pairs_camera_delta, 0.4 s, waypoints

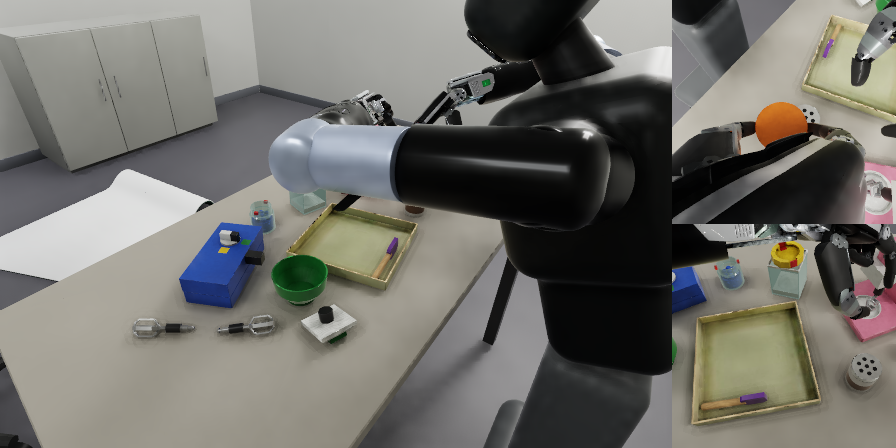R 213 -151 877, -4 98 -17, -100 -3 5, 49, tips 1 12 146, -9 77 134, -10 40 76, -28 43 76, -45 48 72. L 136 -172 852, 61 50 62, -21 -65 73, 40, tips -21 11 142, -11 67 128, 0 49 79, 16 48 69, 34 54 70. Camera 496, 0 -83 -56

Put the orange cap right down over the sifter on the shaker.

R: position x=-36 y=+55 z=+1 rotation rx=-0.4 ry=-0.5 rz=+0.0 grip=-49 thumb thumb_x=+0 thumb_y=-1 thumb_z=+0 ring ring_x=+0 ring_y=+0 ring_z=+0 | L: position x=-44 y=-50 z=+13 rotation rx=+5.1 ry=-21.1 rz=-28.6 grip=-3
